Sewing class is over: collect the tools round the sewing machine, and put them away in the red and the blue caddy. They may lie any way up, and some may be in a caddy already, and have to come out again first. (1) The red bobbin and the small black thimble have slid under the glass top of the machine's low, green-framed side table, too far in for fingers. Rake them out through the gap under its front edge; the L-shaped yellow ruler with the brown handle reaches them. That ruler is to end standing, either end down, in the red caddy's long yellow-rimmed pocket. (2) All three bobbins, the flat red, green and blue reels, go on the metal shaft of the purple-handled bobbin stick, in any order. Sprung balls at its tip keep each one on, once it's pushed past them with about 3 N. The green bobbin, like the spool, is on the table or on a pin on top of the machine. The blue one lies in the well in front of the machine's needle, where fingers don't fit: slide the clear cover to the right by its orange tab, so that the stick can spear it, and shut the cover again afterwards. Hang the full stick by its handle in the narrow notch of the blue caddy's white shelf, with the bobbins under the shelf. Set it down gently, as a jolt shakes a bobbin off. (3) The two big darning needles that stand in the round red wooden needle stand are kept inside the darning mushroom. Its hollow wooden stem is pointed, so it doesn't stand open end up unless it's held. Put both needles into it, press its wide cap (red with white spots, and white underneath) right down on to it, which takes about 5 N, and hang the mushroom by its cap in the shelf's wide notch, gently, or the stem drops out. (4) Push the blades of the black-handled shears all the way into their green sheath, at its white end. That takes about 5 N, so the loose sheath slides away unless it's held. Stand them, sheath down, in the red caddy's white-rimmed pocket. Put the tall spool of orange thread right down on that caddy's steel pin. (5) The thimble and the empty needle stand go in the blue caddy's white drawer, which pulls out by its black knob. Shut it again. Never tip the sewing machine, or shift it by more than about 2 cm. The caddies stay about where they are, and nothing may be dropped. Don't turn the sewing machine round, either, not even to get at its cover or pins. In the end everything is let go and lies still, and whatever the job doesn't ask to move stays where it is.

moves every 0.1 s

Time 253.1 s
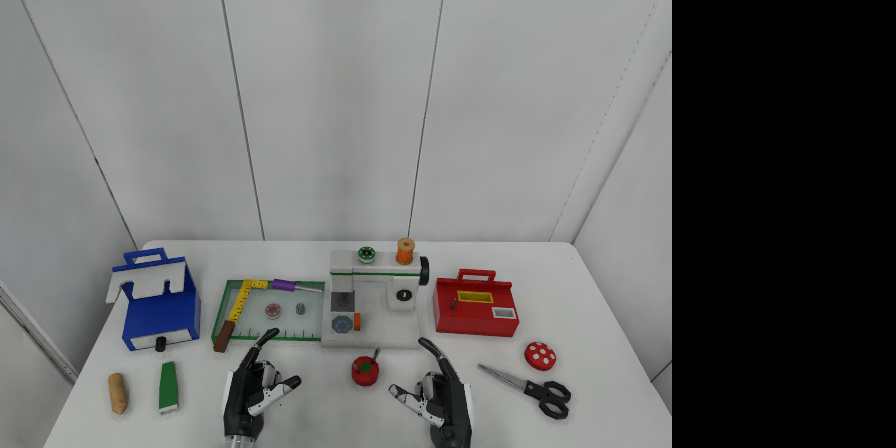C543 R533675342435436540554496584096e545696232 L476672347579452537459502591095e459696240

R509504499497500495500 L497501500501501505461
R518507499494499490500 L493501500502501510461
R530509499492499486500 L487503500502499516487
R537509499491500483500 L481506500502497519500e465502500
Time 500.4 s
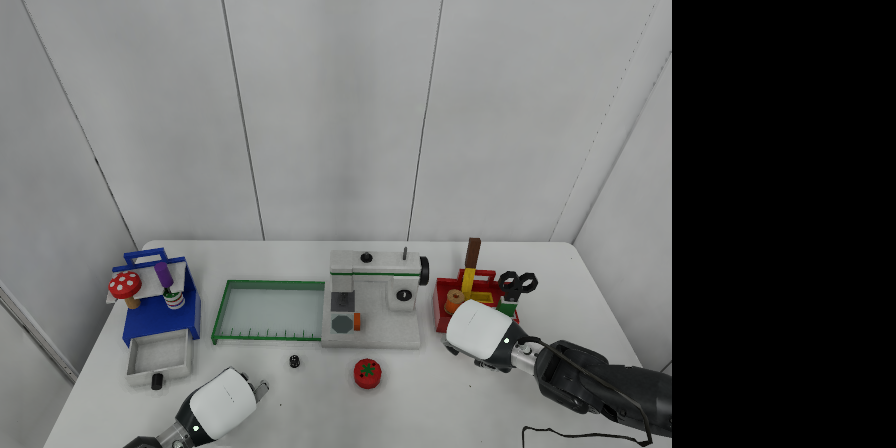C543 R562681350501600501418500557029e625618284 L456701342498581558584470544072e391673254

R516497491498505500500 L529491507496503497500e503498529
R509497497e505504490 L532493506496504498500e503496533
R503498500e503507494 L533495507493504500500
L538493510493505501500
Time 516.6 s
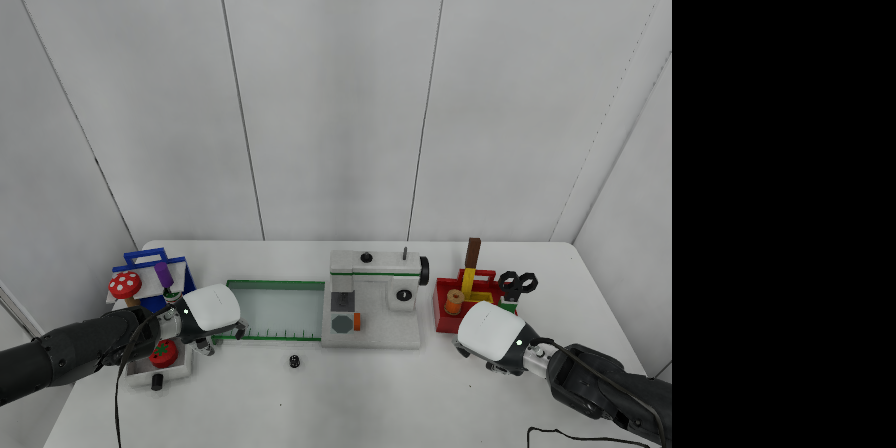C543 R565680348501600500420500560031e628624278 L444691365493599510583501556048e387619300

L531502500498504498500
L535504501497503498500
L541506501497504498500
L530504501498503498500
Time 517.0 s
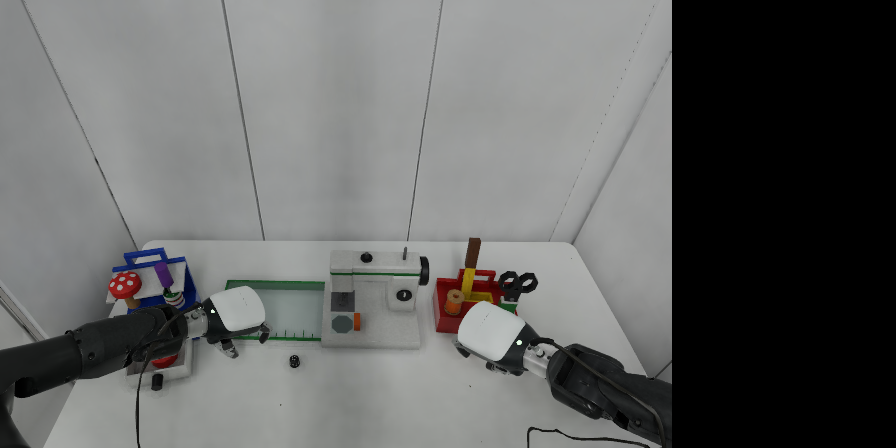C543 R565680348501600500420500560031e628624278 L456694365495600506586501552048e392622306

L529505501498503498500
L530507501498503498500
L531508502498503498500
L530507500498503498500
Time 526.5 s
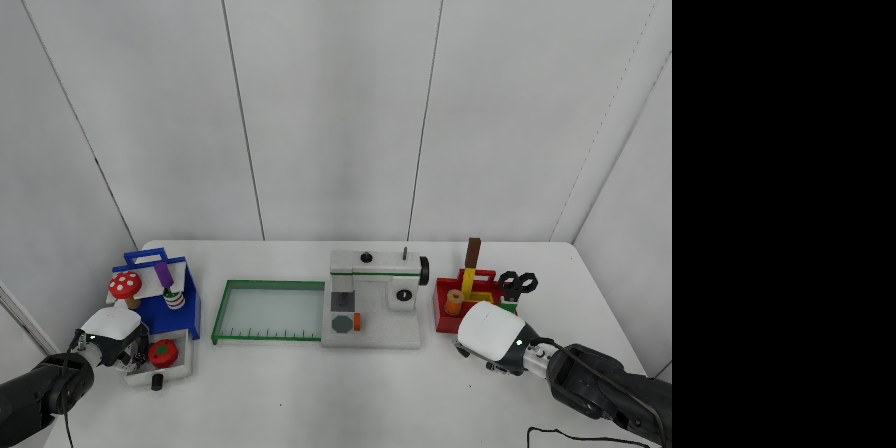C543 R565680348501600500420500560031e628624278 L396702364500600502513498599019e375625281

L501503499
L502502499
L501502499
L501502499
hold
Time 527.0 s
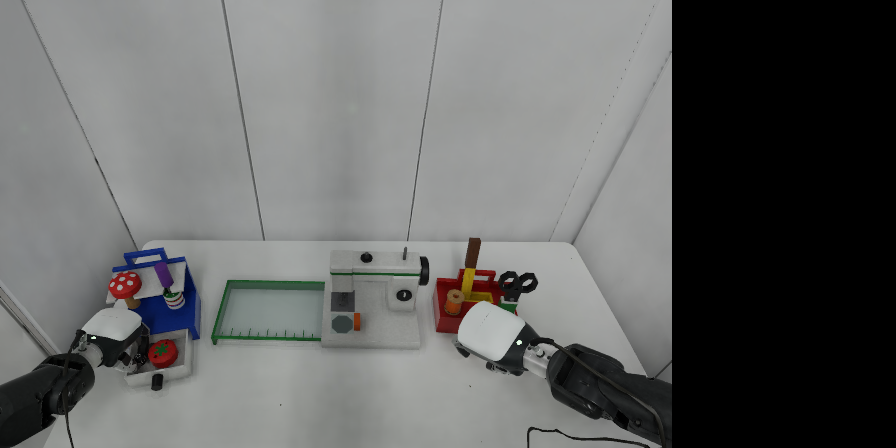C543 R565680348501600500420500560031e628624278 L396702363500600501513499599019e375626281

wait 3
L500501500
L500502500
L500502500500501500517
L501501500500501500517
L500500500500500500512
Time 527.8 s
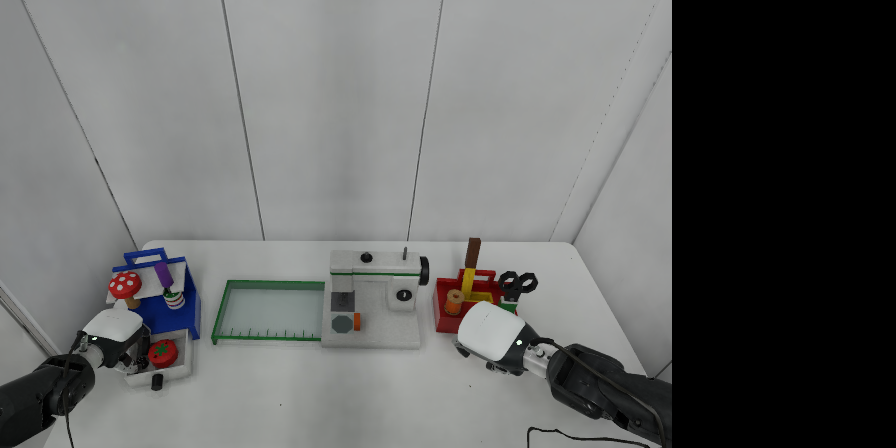C543 R565680348501600500420500560031e628624278 L396703363500600501514499599022e375626281

L500500500500500500505
hold
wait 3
L499486499
L498472498500499500500
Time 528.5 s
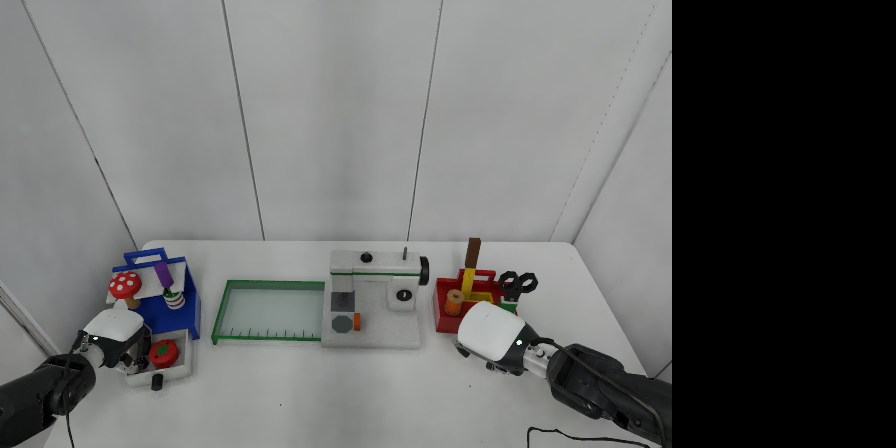C543 R565680348501600500420500560031e628624278 L397702363500600500515500599023e375625281

L502468497503505502500
L502470496506510505500
L503481492506513506518
L504488490507514506518
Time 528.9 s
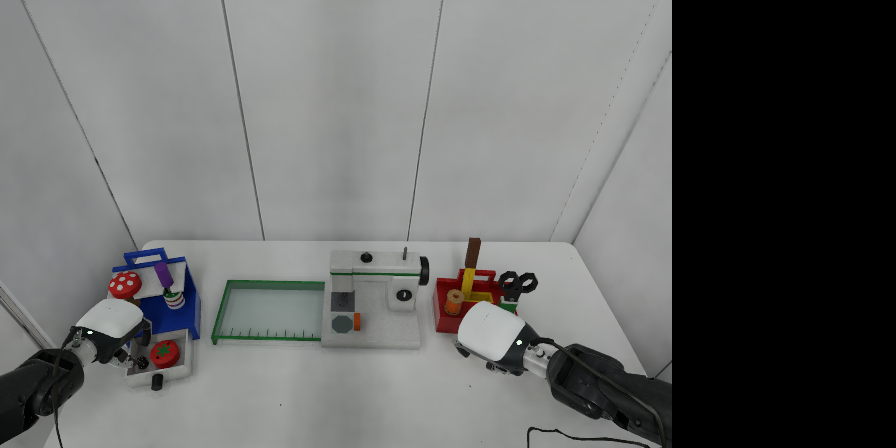C543 R565680348501600500420500560032e628624278 L399692362494599509529493595033e373619278

L503494488506515507510
L504497488506515507505
L504498488506515507500
L504499488506515507500
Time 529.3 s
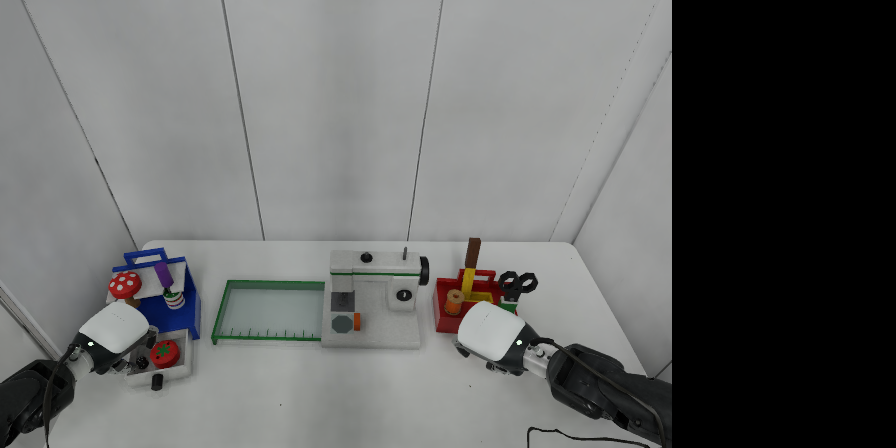C543 R565680348501600500420500560032e628624278 L402691358487597521551489585036e372617274

L502500488505514507500e496501489
L501500489505514507500e496502489
L502502488506514506500
L502504488506514506500
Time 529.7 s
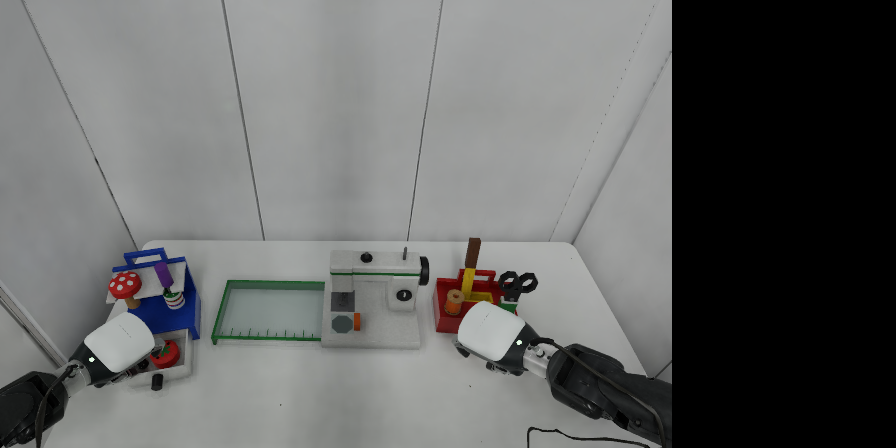C543 R565680348501600500420500560032e628624278 L405691354483593533570488570036e371618272

L502505489506514507500
L502505489506514507500
L503506490506514507500
L503506491506514507500
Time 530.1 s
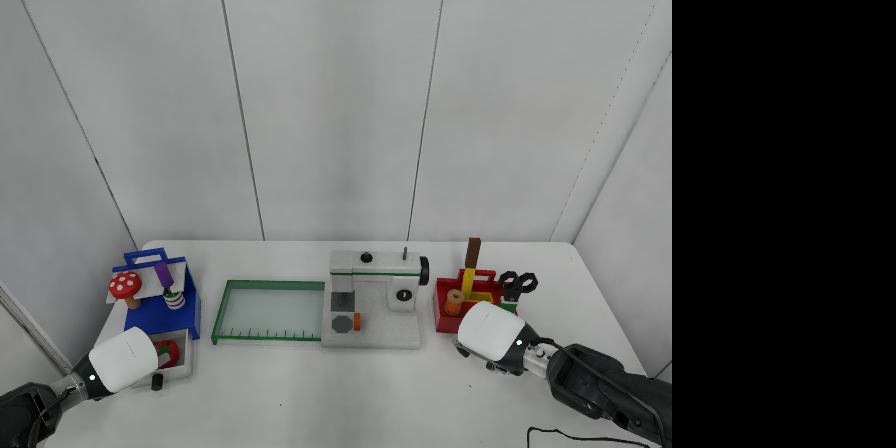C543 R565680348501600500420500560032e628624278 L407692351482587546585490552036e371619271

L503507492506514507500
L504508492506514506500
L501506495504508504500
L501506496503506503500
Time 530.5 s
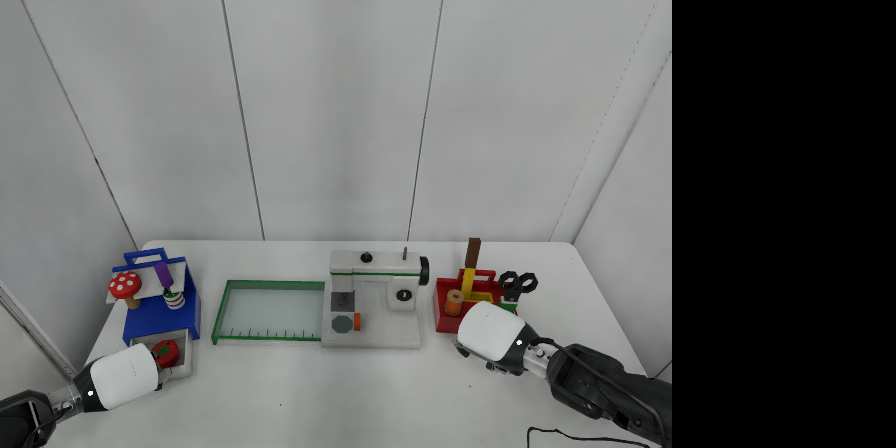C543 R565680348501600500420500560032e628624278 L408694348483582555593494537037e371619271

L502505496504508504500
L503506495503508504500
L502505496502506502500
L502504497503506502500
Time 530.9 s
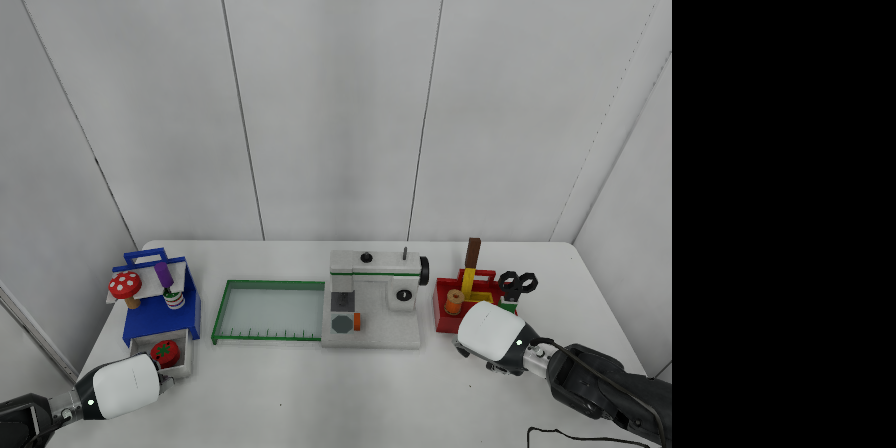C543 R565680348501600500420500560032e628624278 L409696346486579560596497527037e371620271

L502505497504507503500
L502506496503506503500
L501504498501502502500
Le499505496
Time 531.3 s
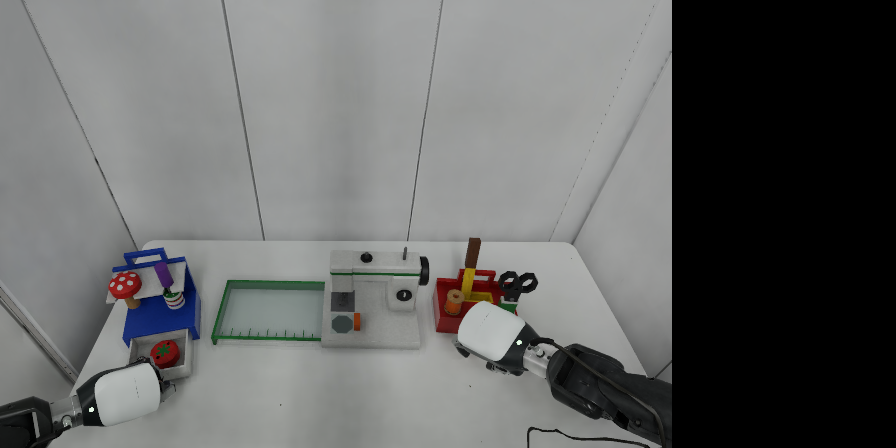C543 R565680348501600500420500560032e628624278 L410697345487576563598500520037e371622271

Le499504496
hold
L499502499
hold
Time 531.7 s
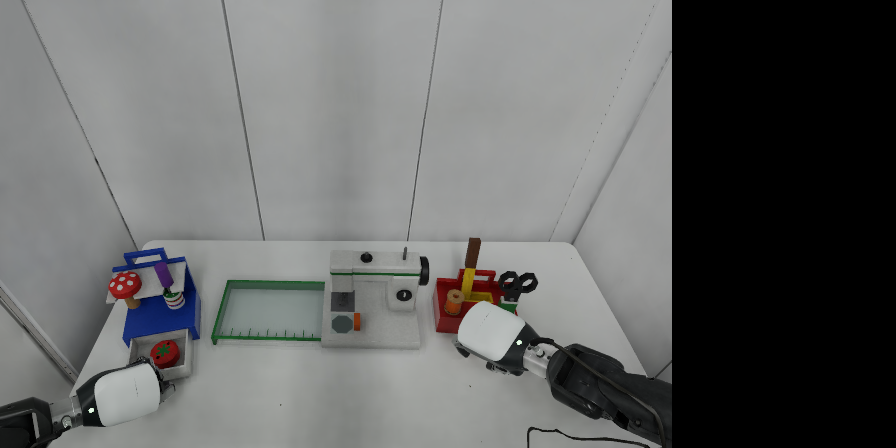C543 R565680348501600500420500560032e628624278 L410698345487576563598500521037e371623271

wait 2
L499507505
L499513511499501500500
L499516513
L500515514
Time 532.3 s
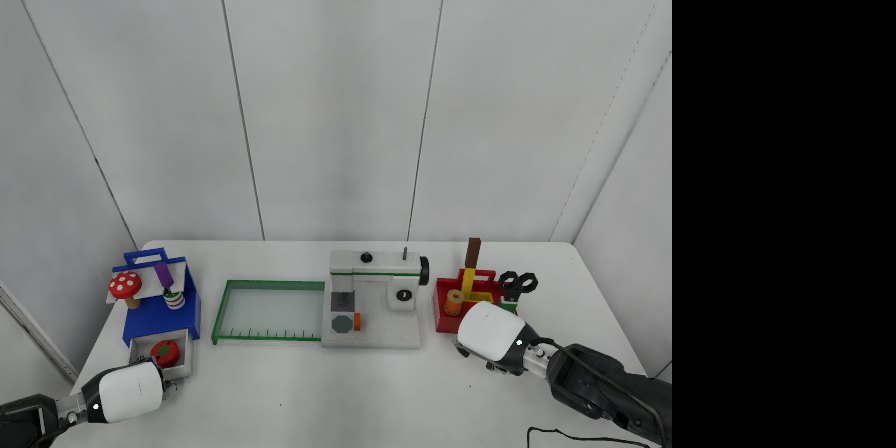C543 R565680348501600500420500560032e628624278 L408702348486577562598500521037e372626273

L502509509501501500471
L502504504501501500471
L502500501500501500489
hold
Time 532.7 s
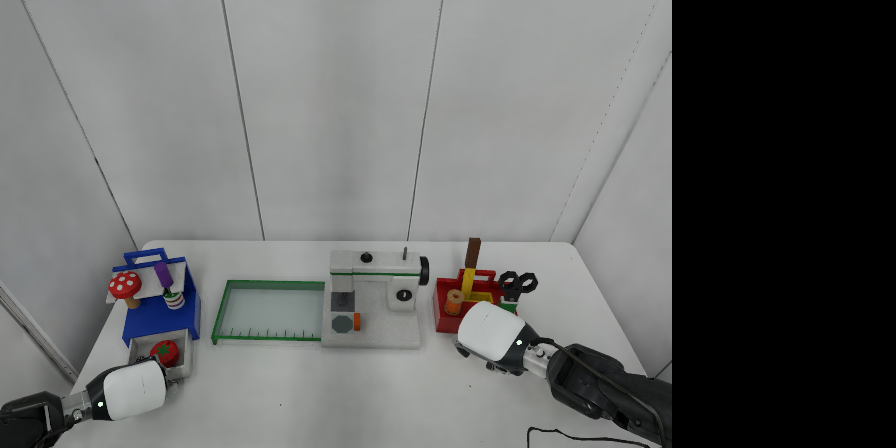C543 R565680348501600500420500560032e628624278 L409704350487577562598500520019e374629276

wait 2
L499498511501500500500
L498498521
L497498526
L496499527
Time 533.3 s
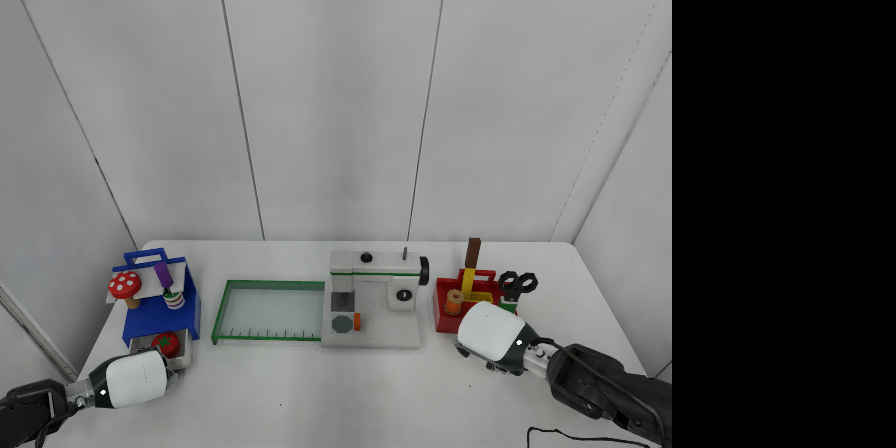C543 R565680348501600500420500560032e628624278 L408704356487577563598501519019e375630279

L496499527
L497499527
L498499518
L499499516
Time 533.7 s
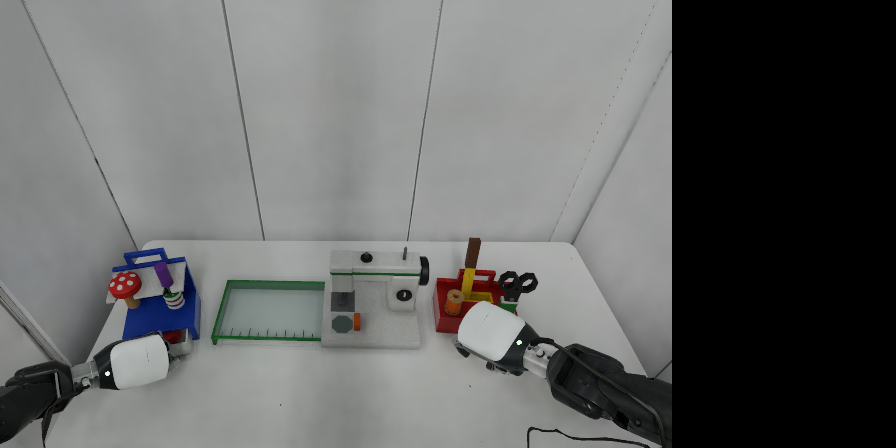C543 R565680348501600500420500560032e628624278 L406704364487577563598501519019e379633285

L498500515
L498500515
L499500511
L499500509
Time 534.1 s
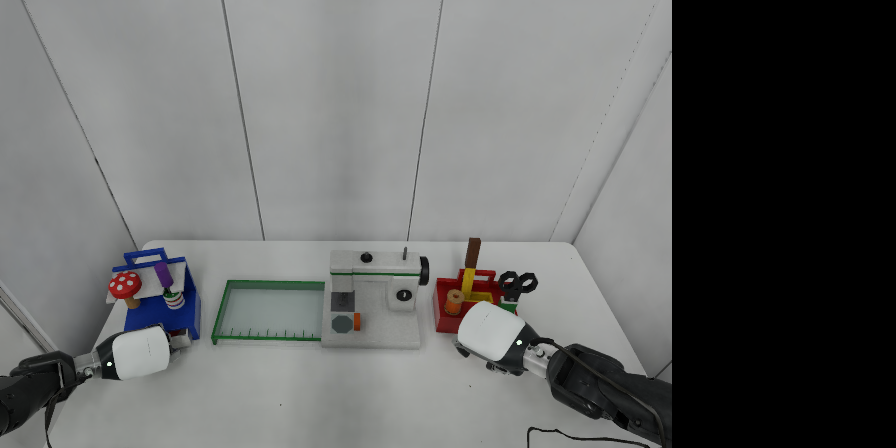C543 R565680348501600500420500560032e628624278 L405704368487577563598501520019e381635289

L499500509
L499499509
L499499507
L499499507
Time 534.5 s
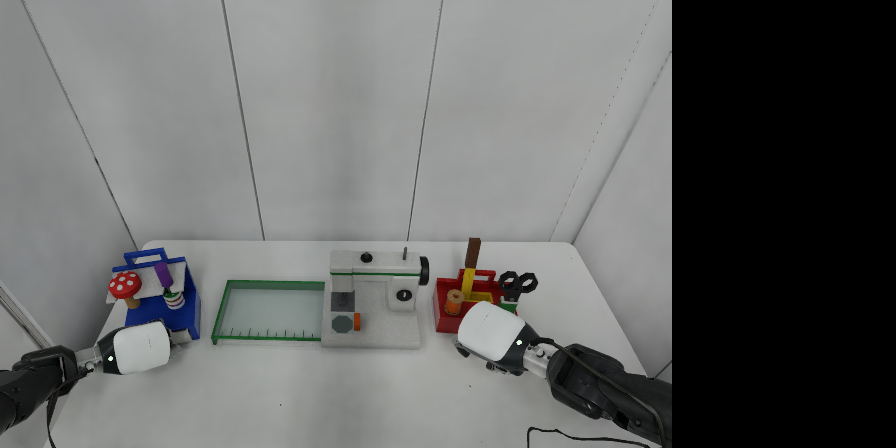C543 R565680348501600500420500560032e628624278 L405704371487577563598501520019e383636291

L499499508
L500499506
L500499503
L501499502
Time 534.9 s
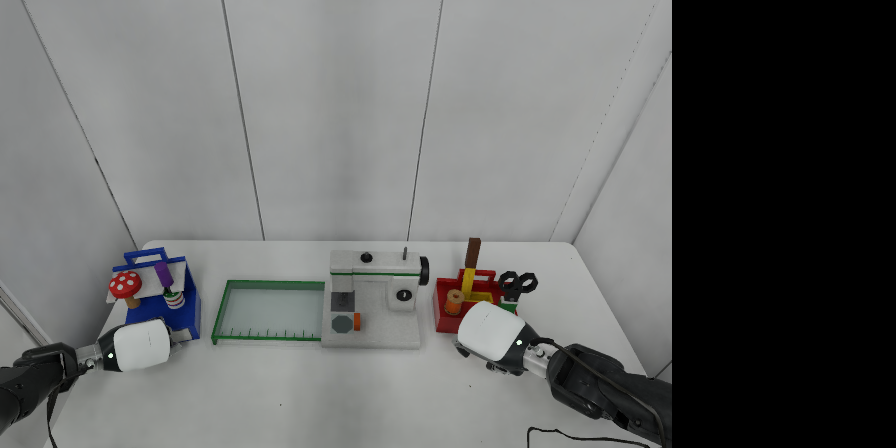C543 R565680348501600500420500560032e628624278 L405704372487577562598501519019e384636292

hold
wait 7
L499500500500500500528
L499500500500500500528
L500500500500500499513
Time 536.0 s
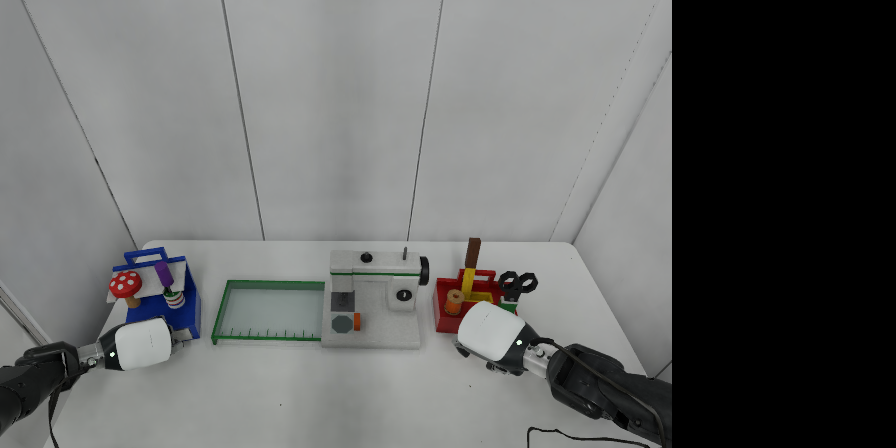C543 R565680348501600500420500560032e628624278 L405704372487577563598501519033e384636292

L499501499499500500505
L499501498
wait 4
L500496489501499500500
L501491478
